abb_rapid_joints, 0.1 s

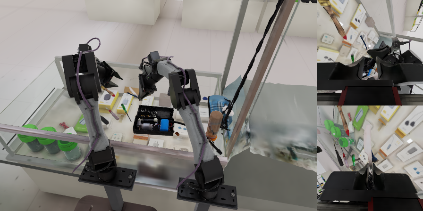R joints 30 148 129 -45 -30 5, 445 166 33, 9 62 -78, 56 -68 -48, 11. L joints 27 107 79 -30 36 -33, 428 274 127, 65 -33 -69, 48 -52 70, 39. Camera -370 -74 774, 71 13 -69, 18 -98 0
T_ROB_R: MoveAbsJ [29.6,147.6,129.3,-45.2,-29.9,4.6], vmax, fine, tool0;
T_ROB_R: g_MoveTo 11.2;
T_ROB_L: MoveAbsJ [26.5,106.8,78.6,-29.9,35.8,-32.8], vmax, fine, tool0;
T_ROB_L: g_MoveTo 38.9;

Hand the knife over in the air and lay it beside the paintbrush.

T_ROB_R: MoveAbsJ [29.9,143.3,128.0,-42.9,-36.2,9.0], vmax, fine, tool0;
T_ROB_R: g_MoveTo 0.0;
T_ROB_L: MoveAbsJ [27.0,107.6,78.6,-26.1,37.7,-31.9], vmax, fine, tool0;
T_ROB_L: g_MoveTo 39.2;
